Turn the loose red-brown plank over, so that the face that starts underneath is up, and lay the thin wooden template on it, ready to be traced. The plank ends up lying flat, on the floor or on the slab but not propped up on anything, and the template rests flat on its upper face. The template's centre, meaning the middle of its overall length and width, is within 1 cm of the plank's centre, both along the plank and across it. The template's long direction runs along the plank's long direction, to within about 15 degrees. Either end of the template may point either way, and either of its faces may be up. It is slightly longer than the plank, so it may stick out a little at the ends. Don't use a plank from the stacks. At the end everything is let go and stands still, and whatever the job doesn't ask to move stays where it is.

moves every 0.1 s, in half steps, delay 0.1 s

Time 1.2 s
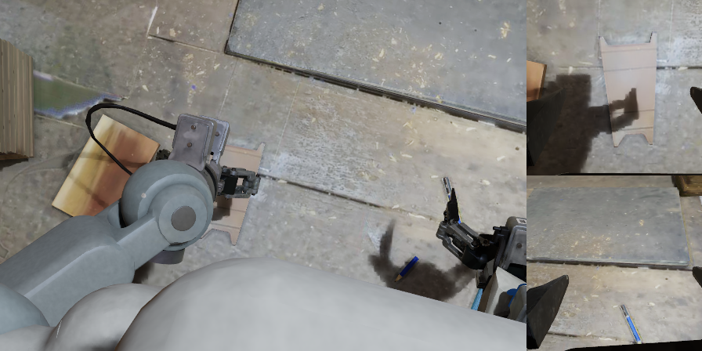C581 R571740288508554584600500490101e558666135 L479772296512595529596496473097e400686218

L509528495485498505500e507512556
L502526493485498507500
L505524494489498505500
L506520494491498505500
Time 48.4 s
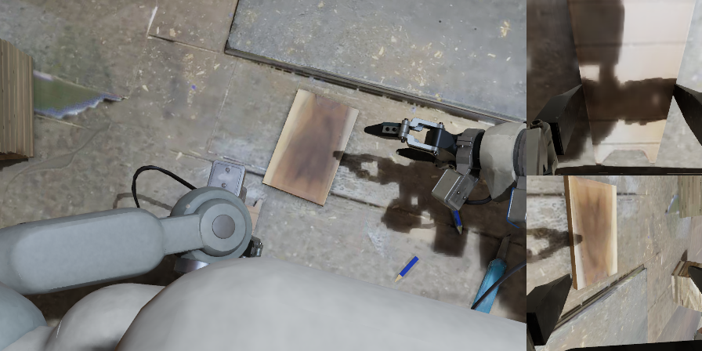C581 R530769298423561517440421515096e623652237 L481793270502600499597498475072e399686250

L534496548502502499500
L537500551500504500500
L542498554e537506551
L539500557502504499500e539502559
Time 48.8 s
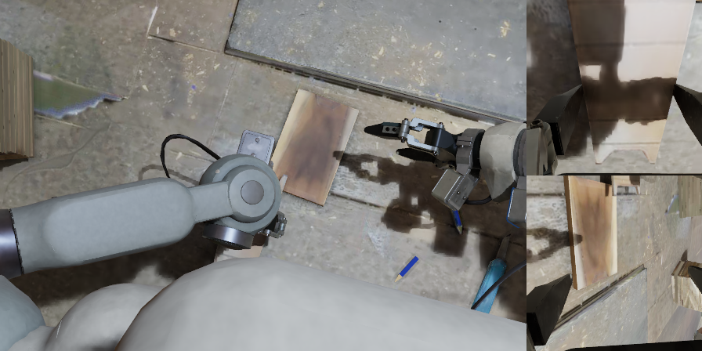C581 R530769298423561517440421515096e623652237 L490792279502600500596498472072e407689255

L541502558503506501500
L539502553
L539502553500504500500e544498553
L539504557499506503500e547490563
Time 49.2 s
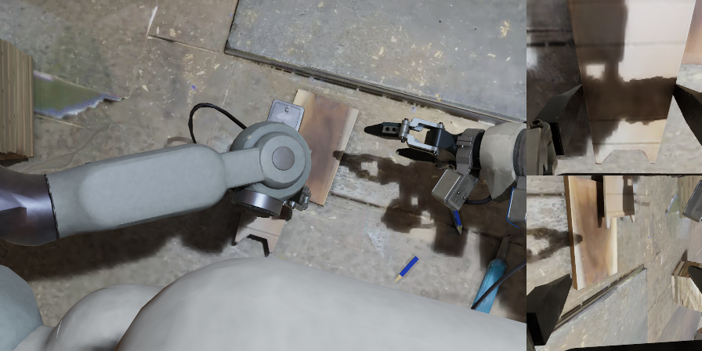C581 R530769298423561517440421515096e623652237 L498792289503600500595498469072e416690265

L539502559
L537504551501504502500
L528506544500504500500e536486548
L527504540e531480551
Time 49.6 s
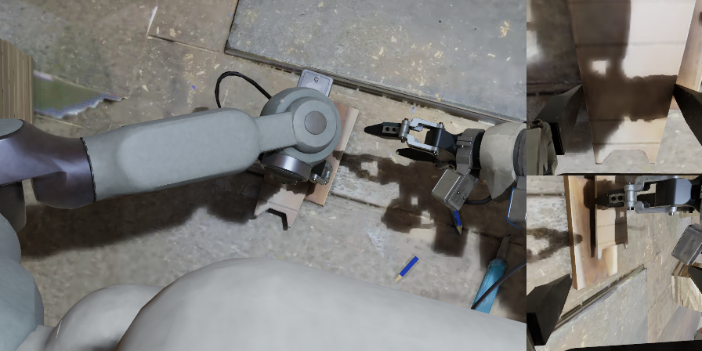C581 R530769298423561517440421515096e623652237 L507793298502600500594498466072e424689274

L515504535503504501500
L516504524
L512506519
L510506518500502500500e518480536
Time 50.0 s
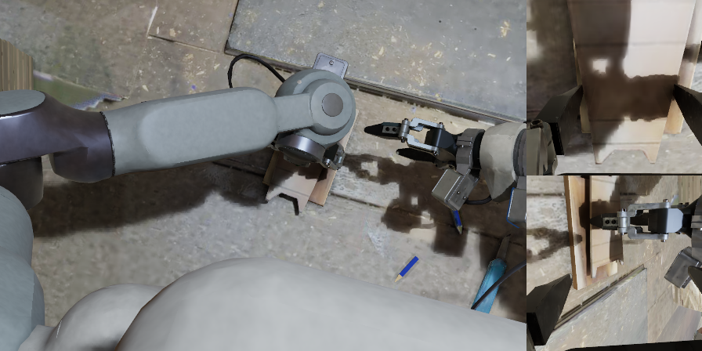C581 R530769298423561517440421515096e623652237 L511793304502600500593498464072e429687280

L507506517e517476541
L504504520
L504502511
L506506506
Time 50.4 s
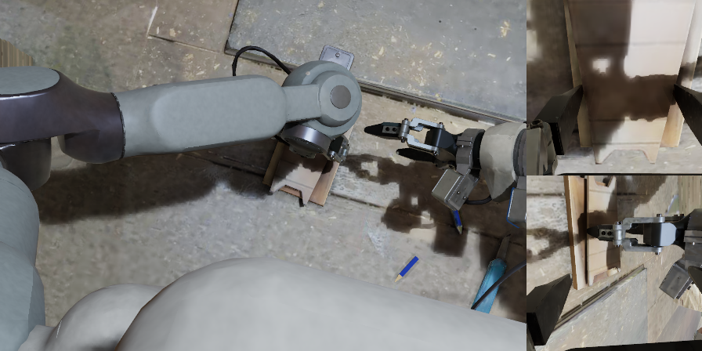C581 R530769298423561517440421515096e623652237 L513794306502600500593498463072e432684285

L504510507e514484525
L502508506e513480529
L497502509
L499500504
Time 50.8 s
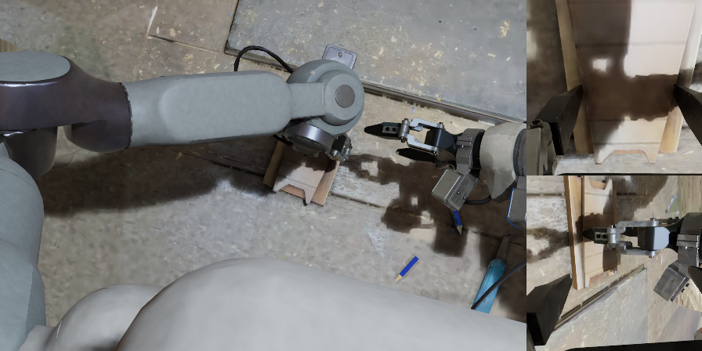C581 R530769298423561517440421515096e623652237 L514796307502600500593498463072e434682288

hold
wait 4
L501502502
L502506506
L501504504
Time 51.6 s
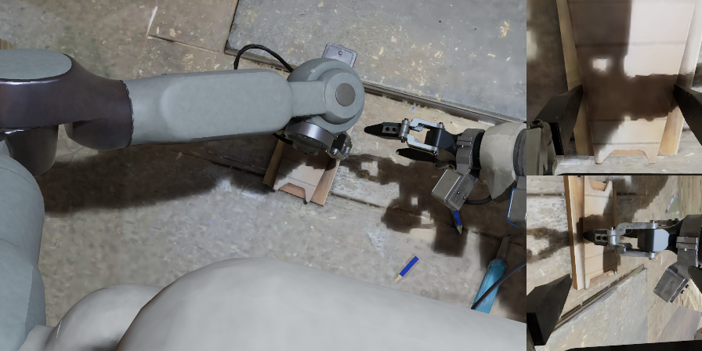C581 R530769298423561517440421515096e623652237 L514796308502600500593498463072e434681289

Le505492509
Le503492510
hold
hold
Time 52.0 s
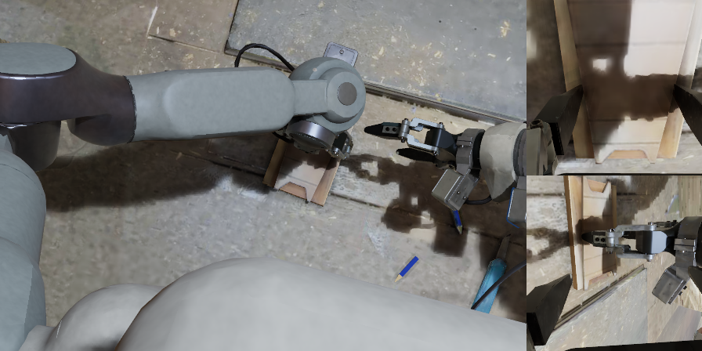C581 R530769298423561517440421515096e623652237 L514796308502600500593498463072e435681290

hold
hold
L498502501501502502522
L498502501500502500522
L498500501500500500517
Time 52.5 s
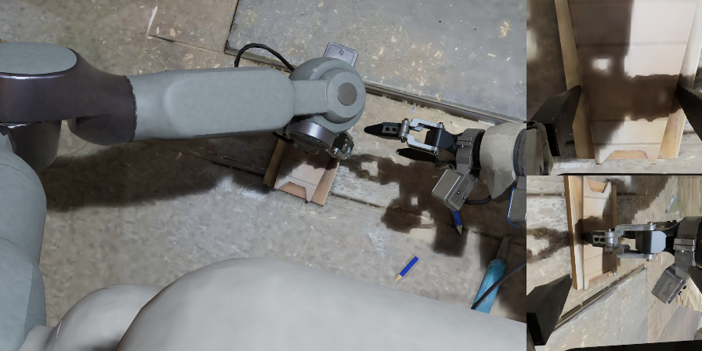C581 R530769298423561517440421515096e623652237 L514797308502600500593498463082e435681290

L499498503500500500506
hold
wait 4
L500482500
L500466500e489482518
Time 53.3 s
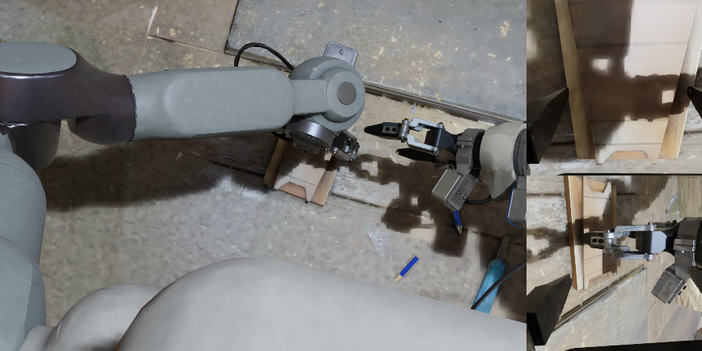C581 R530769298423561517440421515096e623652237 L514796308502600500593498462094e435680291

L500438500e478472524
L493420498
L492416494
L491420492
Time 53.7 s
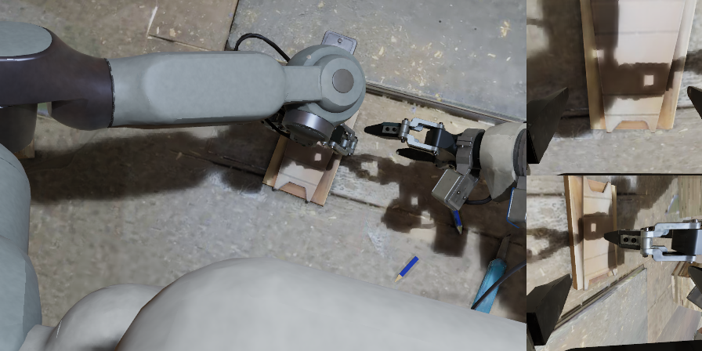C581 R530769298423561517440421515096e623652237 L511784308501600500593499463094e430675294

L491440492
L494458494e483470520
L498480494e495478518
L498492501
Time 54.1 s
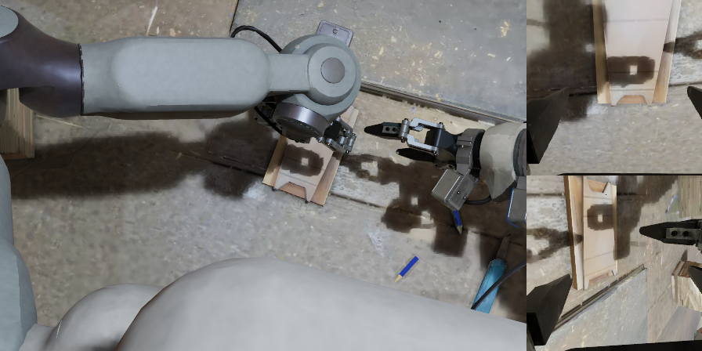C581 R530769298423561517440421515096e623652237 L510773307502600500593498463094e425671297

hold
hold
hold
hold
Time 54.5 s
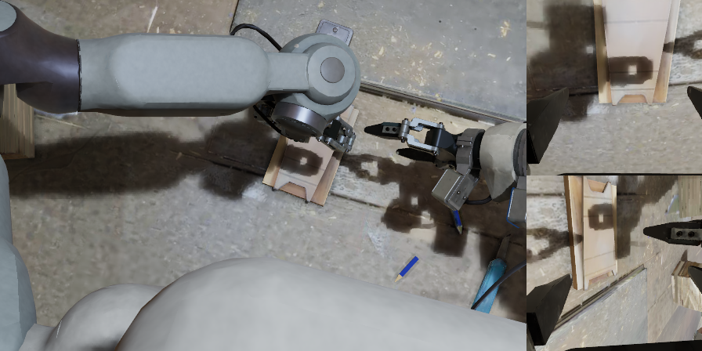C581 R530769298423561517440421515096e623652237 L510773307502600500593498462094e424670298

hold
hold
hold
hold
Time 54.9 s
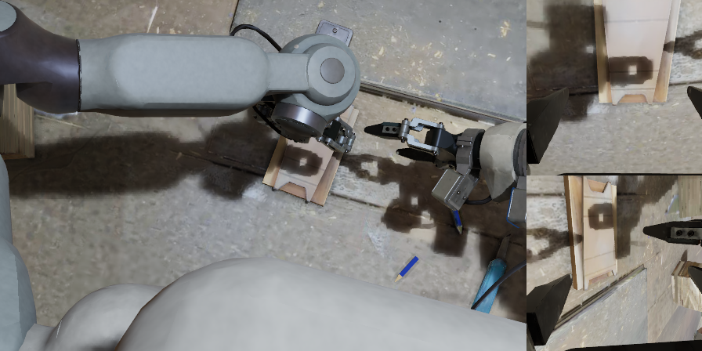C581 R530769298423561517440421515096e623652237 L510773307502600500593498462094e424670298

hold
hold
hold
hold
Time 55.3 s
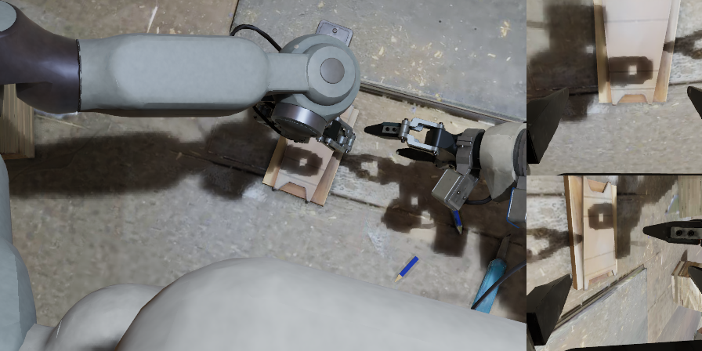C581 R530769298423561517440421515096e623652237 L510773307502600500593498462094e424670298

hold
hold
hold
hold
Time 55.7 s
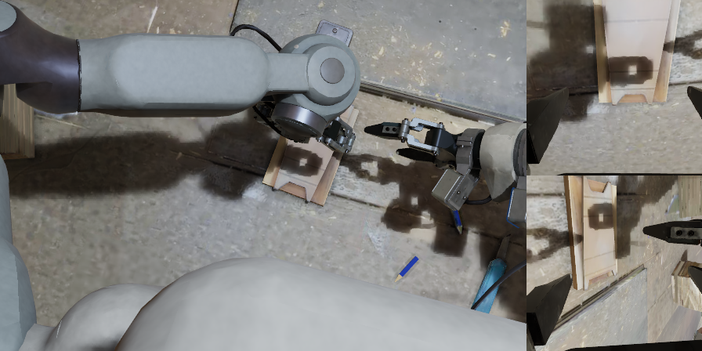C581 R530769298423561517440421515096e623652237 L510773307502600500593498462094e424670298

done
